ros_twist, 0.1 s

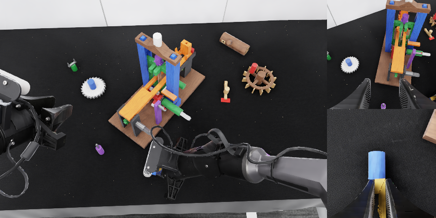R 187 8 19, 13 47 -87, 96 -27 0, 11. L 232 183 291, 67 -39 -64, -50 -87 0, 32. Camera 2 -3 704, 47 0 -88, -4 -100 -2

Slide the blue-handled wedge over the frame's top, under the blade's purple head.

right_twist: {linear: {x: -0.001, y: 0.001, z: 0.089}, angular: {x: 0.02, y: 0.09, z: -0.01}}
right_gripper: {position: 0.000}
left_twist: {linear: {x: -0.023, y: -0.018, z: -0.054}, angular: {x: 0.34, y: -0.03, z: -0.47}}
left_gripper: {position: 0.032}
